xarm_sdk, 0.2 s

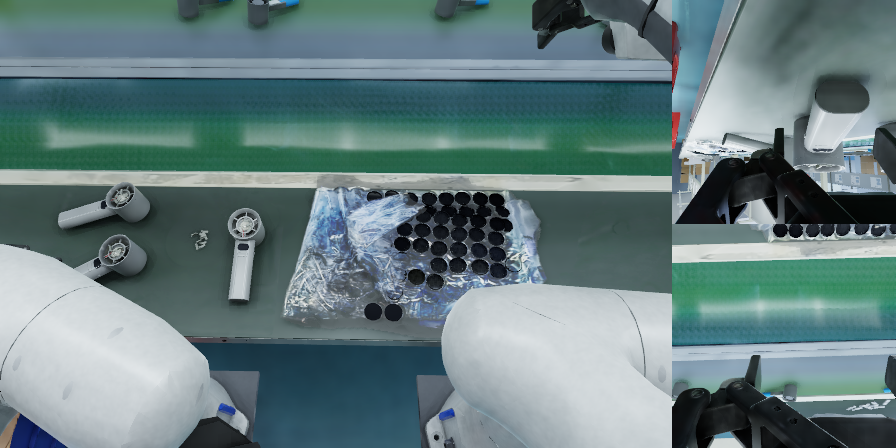R 347 -274 396, 47 2 -88, 2 100 3, 88. L 216 466 37, 37 -77 -52, 91 42 2, 66. Camera -123 -9 717, 56 2 -83, 2 -100 -1
right.set_servo_cartesian([346.8, -274.0, 396.2, 177.9, 27.7, 178.1])
right.set_gripper_position(850)
left.set_servo_cartesian([215.9, 466.0, 37.5, 177.7, 58.6, 112.9])
left.set_gripper_position(642)

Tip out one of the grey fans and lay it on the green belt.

left.set_servo_cartesian([223.8, 461.9, 27.5, 176.1, 57.8, 112.6])
